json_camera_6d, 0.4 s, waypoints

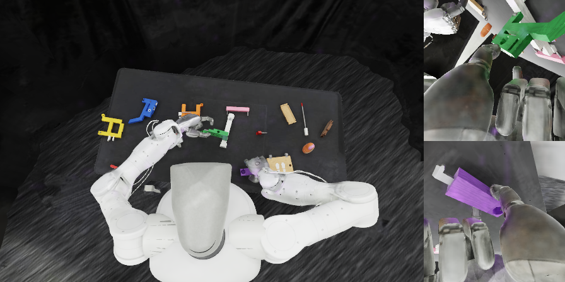R 183 147 1260, 0 30 95, 13 95 -30, 31, tips -45 -76 199, -44 -116 200, -24 -78 98, -3 -82 92, 18 -87 80. L -11 -56 1248, 78 31 55, 21 -95 24, 39, tips -47 69 198, -46 117 198, -25 75 101, -5 78 96, 15 80 86. Camera 1288, -1 -30 -96
{"right": {"position": [0.183, 0.147, 1.260], "rotation": [0.992, -0.121, 0.036, 0.126, 0.946, -0.297], "gripper": 0.031, "thumb": [-0.045, -0.076, 0.199], "index": [-0.044, -0.116, 0.200], "middle": [-0.024, -0.078, 0.098], "ring": [-0.003, -0.082, 0.092], "little": [0.018, -0.087, 0.080]}, "left": {"position": [-0.011, -0.056, 1.248], "rotation": [-0.592, 0.077, 0.802, 0.207, -0.947, 0.244], "gripper": 0.039, "thumb": [-0.047, 0.069, 0.198], "index": [-0.046, 0.117, 0.198], "middle": [-0.025, 0.075, 0.101], "ring": [-0.005, 0.078, 0.096], "little": [0.015, 0.080, 0.086]}}

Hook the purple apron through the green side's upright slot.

{"right": {"position": [0.183, 0.143, 1.250], "rotation": [0.992, -0.120, 0.036, 0.125, 0.947, -0.297], "gripper": 0.000, "thumb": [-0.046, -0.076, 0.199], "index": [-0.044, -0.116, 0.200], "middle": [-0.024, -0.078, 0.098], "ring": [-0.003, -0.082, 0.092], "little": [0.018, -0.087, 0.080]}, "left": {"position": [-0.011, -0.056, 1.248], "rotation": [-0.591, 0.076, 0.803, 0.209, -0.947, 0.244], "gripper": 0.042, "thumb": [-0.047, 0.070, 0.198], "index": [-0.046, 0.116, 0.198], "middle": [-0.025, 0.075, 0.101], "ring": [-0.005, 0.078, 0.096], "little": [0.015, 0.081, 0.086]}}
